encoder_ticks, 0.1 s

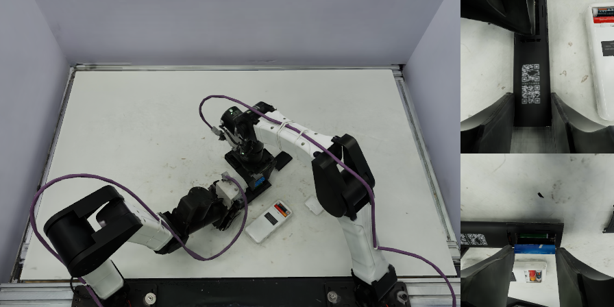R joints 39 127 104 -66 0 0, 306 -53 40, 1 1 -100, 63 -78 0, 43. L joints -51 95 22 47 1 0, 238 17 19, 56 -70 -45, -78 -62 0, 40. Camera -153 26 947, 51 0 -86, -1 -100 0
2492,3498,3233,1292,2052,2052,43,1472,3134,2298,2577,2061,2047,40

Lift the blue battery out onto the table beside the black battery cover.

2493,3484,3238,1266,2053,2053,33,1471,3141,2287,2529,2057,2047,20
